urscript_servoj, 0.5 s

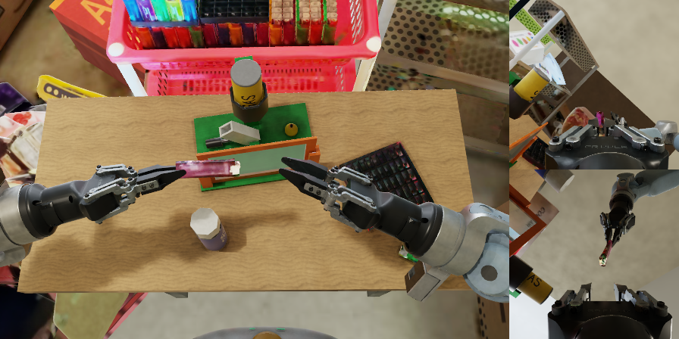R joints -145 -6 79 129 -67 -17 42, 343 -48 795, 39 90 19, -69 14 71, 33. L joints 69 1 -14 -121 -109 5 49, 342 91 794, 24 -97 8, -72 -12 68, 9. Camera 136 -29 1364, 34 4 -94, -1 -100 -4
servoj([-2.5338, -0.1126, 1.3743, 2.2452, -1.1626, -0.3011, 0.7273]) # right
rq_move(174) # right
servoj([1.1975, 0.0153, -0.2403, -2.1088, -1.8976, 0.0799, 0.8635]) # left
rq_move(232) # left

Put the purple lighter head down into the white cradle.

servoj([-2.3747, -0.1206, 1.4816, 2.2303, -1.2843, -0.0885, 0.5083]) # right
rq_move(172) # right
servoj([0.1459, -0.1041, 0.5194, -1.8848, -1.5640, 0.3742, 0.9432]) # left
rq_move(255) # left
